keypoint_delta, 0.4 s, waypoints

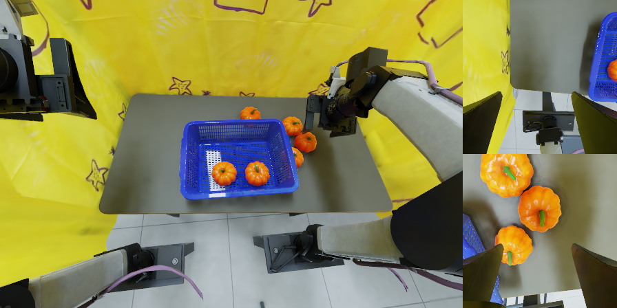R 303 444 299, 7 92 38, 99 -2 -13, 87. L -286 247 193, -6 86 50, 99 1 10, 87. Camera 564, 4 90 43, 100 -5 0

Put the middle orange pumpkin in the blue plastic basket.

R510516507489497502499500510 L500500500500499500500500500
